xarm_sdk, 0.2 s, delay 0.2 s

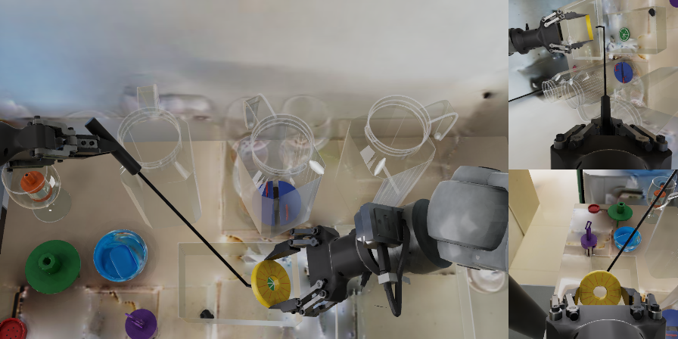R 300 -64 163, -4 65 -76, 100 7 1, 64. L 431 131 309, 26 -72 -64, 12 68 -72, 14. Camera 115 -36 962, 40 -1 -92, -2 -100 0
right.set_servo_cartesian([299.8, -64.0, 163.2, 179.4, -40.4, 94.3])
right.set_gripper_position(608)
left.set_servo_cartesian([431.2, 131.0, 308.8, -131.6, 15.2, -173.7])
left.set_gripper_position(138)

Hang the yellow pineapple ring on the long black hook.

right.set_servo_cartesian([300.1, -42.2, 145.6, 179.5, -40.3, 94.5])
right.set_gripper_position(464)
left.set_servo_cartesian([431.2, 131.0, 308.8, -131.5, 15.1, -173.7])
left.set_gripper_position(0)
